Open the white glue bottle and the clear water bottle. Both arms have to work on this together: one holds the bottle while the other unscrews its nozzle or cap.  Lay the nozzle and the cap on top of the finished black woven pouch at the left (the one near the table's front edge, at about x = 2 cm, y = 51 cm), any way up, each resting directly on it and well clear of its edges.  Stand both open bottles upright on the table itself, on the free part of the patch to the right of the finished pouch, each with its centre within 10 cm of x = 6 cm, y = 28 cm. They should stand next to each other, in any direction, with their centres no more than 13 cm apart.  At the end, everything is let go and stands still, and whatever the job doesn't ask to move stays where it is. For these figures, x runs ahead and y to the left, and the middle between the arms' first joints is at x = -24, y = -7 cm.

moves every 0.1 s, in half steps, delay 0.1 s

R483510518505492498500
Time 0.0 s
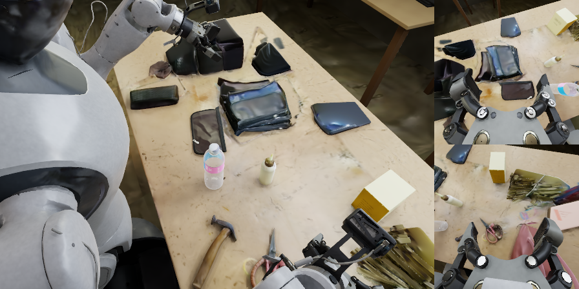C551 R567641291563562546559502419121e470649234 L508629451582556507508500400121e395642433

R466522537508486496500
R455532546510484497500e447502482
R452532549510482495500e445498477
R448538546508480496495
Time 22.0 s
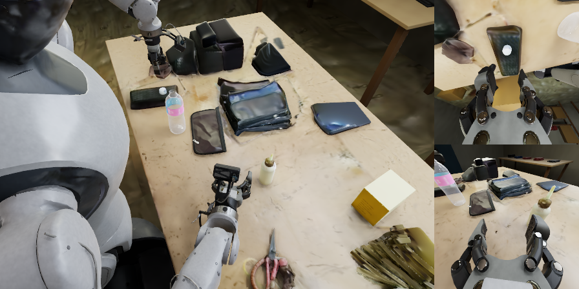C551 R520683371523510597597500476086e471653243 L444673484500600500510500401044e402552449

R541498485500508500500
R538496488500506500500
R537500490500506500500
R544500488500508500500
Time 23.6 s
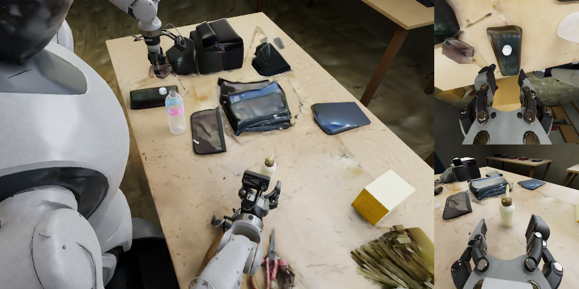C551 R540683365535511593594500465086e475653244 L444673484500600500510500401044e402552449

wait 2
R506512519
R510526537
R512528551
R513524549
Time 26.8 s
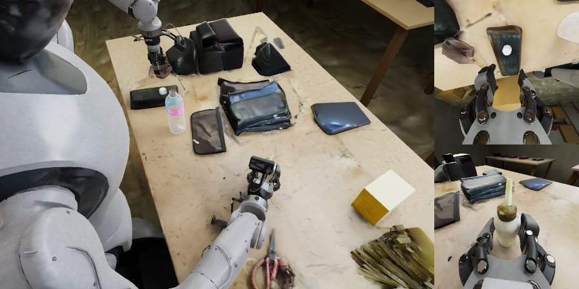C551 R546691383535511593594500465051e481656264 L444672483500600500509500400044e402551449

R489436509 L522436474501522498500
R482438511 L518436472501522498500
R466456518502496501490 L521440469502520501500
R457470526502492501490 L522444465502520501500
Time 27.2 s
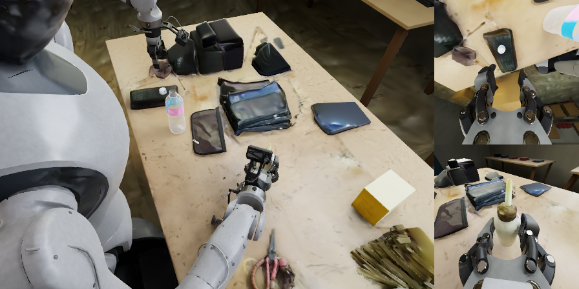C551 R543681385535511593594499465051e480656261 L447661477500600500495500400044e401543443

R449488531502492501490 L529452457501522498500
R446492534502492501490 L533458452501522498500
R441498537500490500490 L536470445500522500500
R443496536500490500490 L538478443500520500500
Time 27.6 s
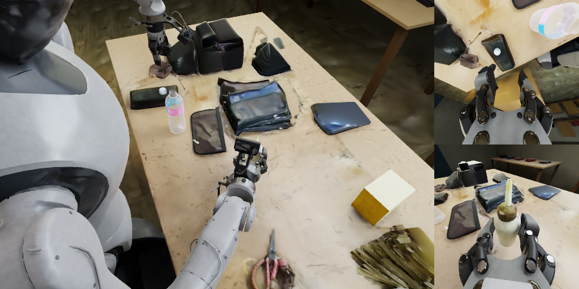C551 R533679391529511595596500471051e478657262 L453652468500600500480500402044e401538438

R443498536502492501490 L537488441500518500500
R443498536502492501490 L538494439500518500500
R441498537502490501490 L537498436500518500500
R443496536502490501490 L536498438500518500500
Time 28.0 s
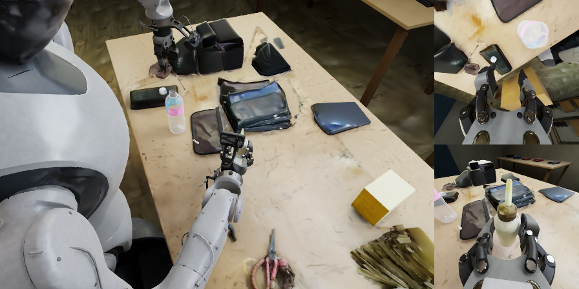C551 R522679398523511597597500477051e476658265 L460650457500600500468500405044e404535436

R445498536502492501490 L536498438499520502500
R445498536500492500490 L536496438499520502500
R443498538500490500490 L537496436500518500500
R443498536502490501490 L536498438500518500500
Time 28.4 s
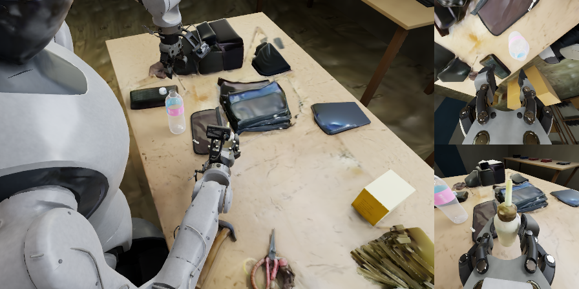C551 R511679405517511598598499483051e475660269 L468649445500600500456500410044e409534435

R443498536502492501490e481508525 L536498438500518500500
R443498536502492501490e480508527 L536498438500518500500
R441498537501490503490 L536502438500518500500
R445498536499490502490 L536506438499516502500
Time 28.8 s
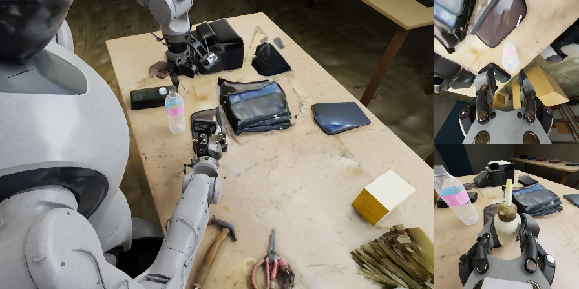C551 R500679411511510599599500489051e472661273 L475648433500600501446501416044e416533433

R467498523 L522504461497510501500
R472496520502496501490 L519512470e524510504
R470498519500496500490 L521520469501504498500
R465496522502494501490 L518522466
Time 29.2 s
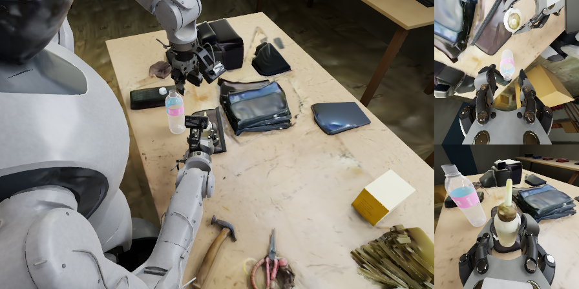C551 R493680416507511599600500493051e471661277 L480650425500600500441500419044e422533432

R478496514 L510514478
R485498512 L508512482
R485496512501498498490 L510514484
R483498511 L510514484
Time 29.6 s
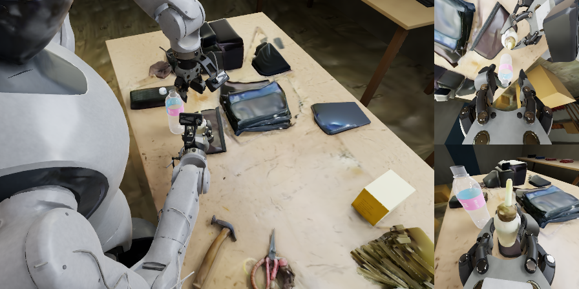C551 R488680419505511599600500495051e470661279 L482653420500600500440501420044e427534431

R489498509 L508512488
R491498508502498501490 L508510490
R491496508 L508508490
R491496508 L508508490
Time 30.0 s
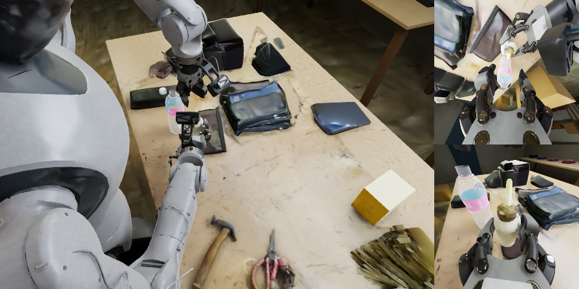C551 R486680420503510599600500497051e469661280 L483656418500600500440500420044e430535431

R491496508 L508508490
R492498506500498500490 L507506492
R495498502 L506502496
L503500499e500506506
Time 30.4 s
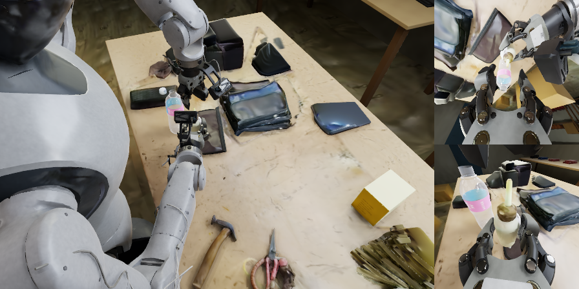C551 R484680421503510599600500498051e469661281 L484657417500600500440500420044e432536430

R501496503 L503500499
R501496503
hold
hold
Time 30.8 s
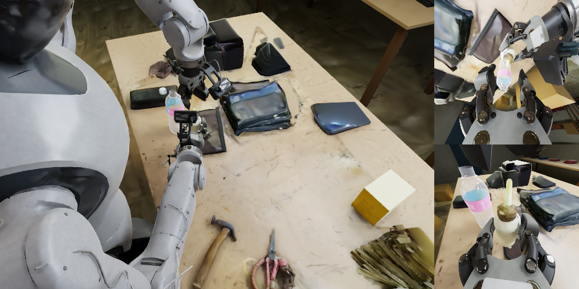C551 R484680421502510599600500498051e469661281 L484657417500600500440500420044e432536431

hold
L501522498
L499544497
L492556497
L494556500
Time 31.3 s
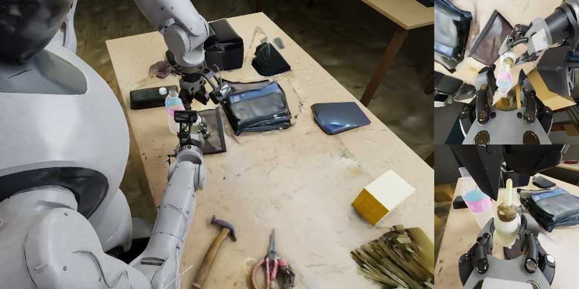C551 R484679421502510599600500498051e469661281 L485662417501600500440501420044e435539432

L496550501
L496544501e522532516
L497524501499500502472e510522514
L498508499499500502472
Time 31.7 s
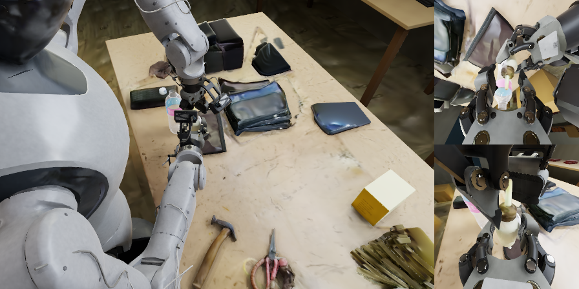C551 R484679421502510599600500498051e469661281 L484671417500600500440500420040e440544434

L500500500500500500482
L499500497500500500487
L501500498500500500487
L501500498500500500487
L499500497500472500490
L498500499500444500490
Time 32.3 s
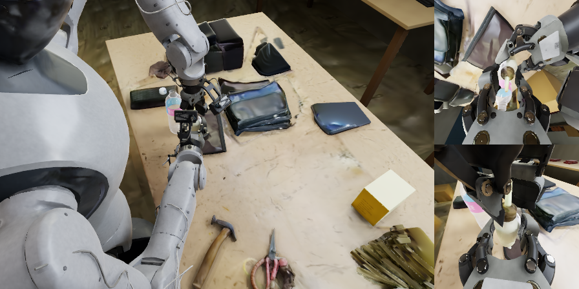C551 R484679421502510599600500498051e469661281 L484672417500600500443500418030e440545435

L498500499498436499490
L498500499498436499490e481522530
L498500499499436502490e480526533
L499500497499434502490
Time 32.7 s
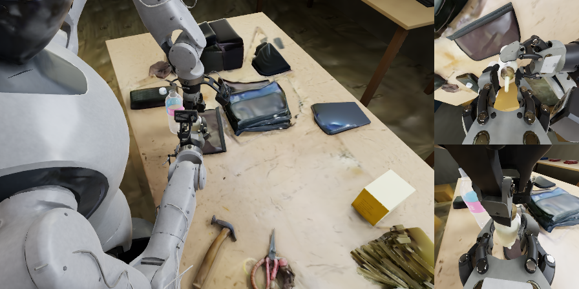C551 R484679422502510599600500498051e469661281 L484672417500600500486501401030e438547438

L501500498498434499490
L501500498498436499490
L501500498498436499490
L501498498500436500490e476536532
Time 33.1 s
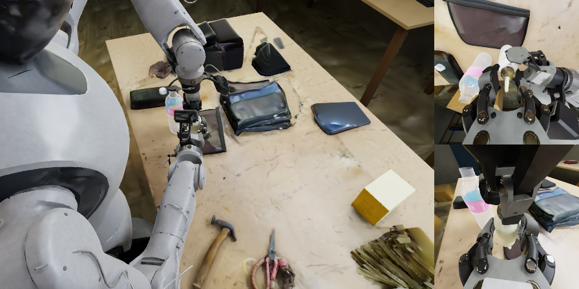C551 R484679422502510599600500498051e469661281 L484671417500600500534500406030e434552443

L501498498500436500490e477538530
L501500496498436499490
L501500496498436499490
L499498497498434499490
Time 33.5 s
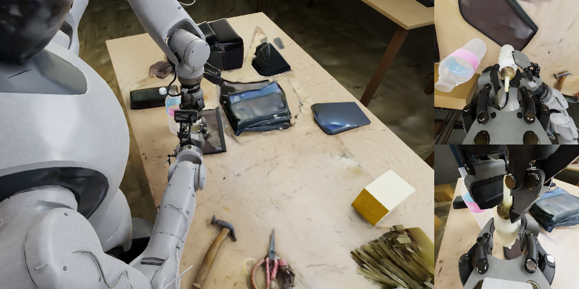C551 R484680421502510599600500498051e469661281 L484671417500600500574501433030e430558449

L499498497500434500490e501490496
L498500499500436500490e515466480
R497496501 L497484501502464501490
R497496501 L497470501502492501490
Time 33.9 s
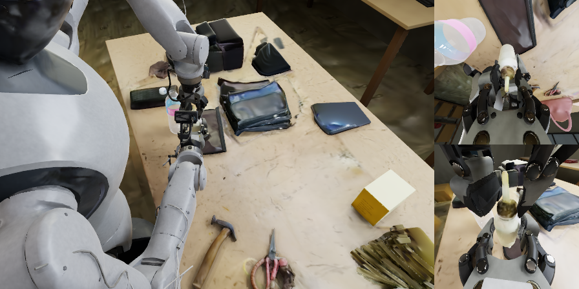C551 R484680421502511599600500498051e469661281 L484670417500600500596500472030e430558449

L500464500
L500466500e493454477
L500478500e501462477
L500492506
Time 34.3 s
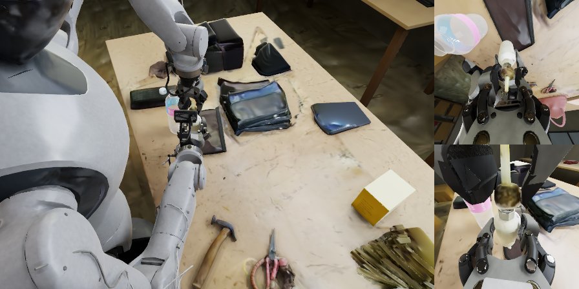C551 R484679421502510599600500498051e469661281 L484664416500600500596500474030e428553446

hold
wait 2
R494504500500498500490 L494472506
R487508500500496500490 L489444513
R485510501500494500490 L484436522499504497490
